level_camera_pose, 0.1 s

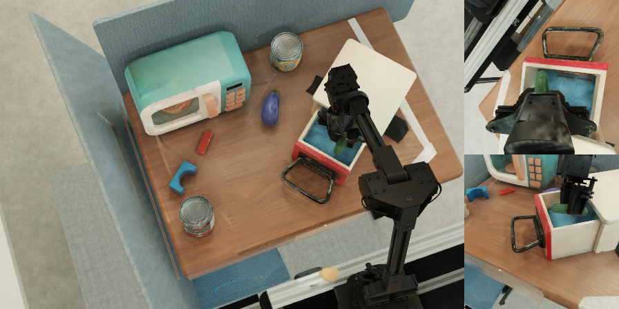R 213 1173 386, 17 88 -44, -85 36 39, 20. Camera 1266, 0 96 29, 100 0 0
R553793347517588456415536539020

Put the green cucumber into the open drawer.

R553795346516588455415536539000
